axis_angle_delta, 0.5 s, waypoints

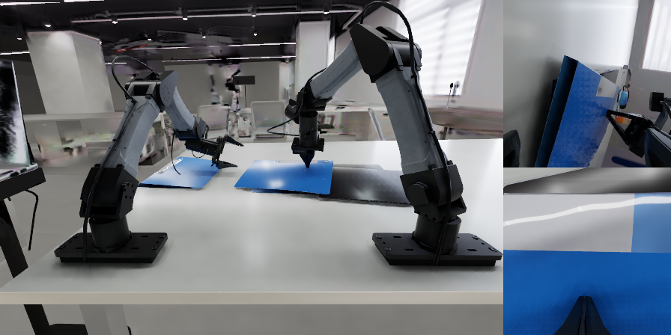R 420 -149 59, 33 -9 -94, -28 -96 -1, 1. L 510 110 70, 19 -92 -34, 11 -32 94, 83. Camera -408 8 307, 95 5 -30, 4 -100 -3

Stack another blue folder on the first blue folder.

right position: -0.3 -0.2 -0.8; rotation: -0.24 0.95 -0.20 1.6; gripper: 0.0
left position: -0.4 -1.5 -2.8; rotation: -0.26 -0.30 -0.92 4.9; gripper: 8.3
